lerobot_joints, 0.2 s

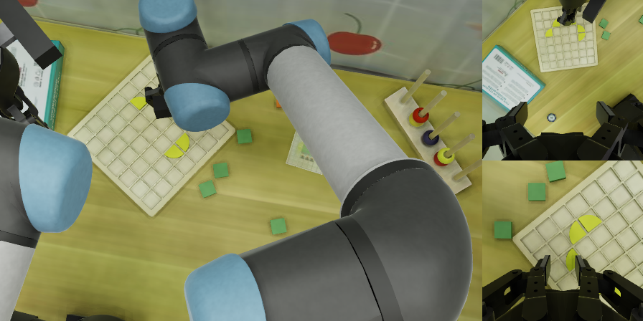R joints -153 -61 101 -119 -88 190, 439 148 46, -18 -5 -98, -28 96 0, 32. L joints -188 -115 114 -89 -91 34, 325 314 331, 0 -2 -100, -67 -74 1, 85. Camera 138 15 1012, 23 3 -97, 13 -99 0
{"right_j1.pos": -153.4, "right_j2.pos": -61.0, "right_j3.pos": 100.6, "right_j4.pos": -119.0, "right_j5.pos": -88.1, "right_j6.pos": 190.1, "right_grip.pos": 37, "left_j1.pos": -188.2, "left_j2.pos": -115.3, "left_j3.pos": 114.3, "left_j4.pos": -89.2, "left_j5.pos": -91.1, "left_j6.pos": 34.1, "left_grip.pos": 100}

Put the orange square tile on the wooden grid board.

{"right_j1.pos": -160.9, "right_j2.pos": -66.1, "right_j3.pos": 107.9, "right_j4.pos": -126.0, "right_j5.pos": -89.2, "right_j6.pos": 186.3, "right_grip.pos": 37, "left_j1.pos": -188.2, "left_j2.pos": -115.3, "left_j3.pos": 114.3, "left_j4.pos": -89.2, "left_j5.pos": -91.1, "left_j6.pos": 34.1, "left_grip.pos": 100}
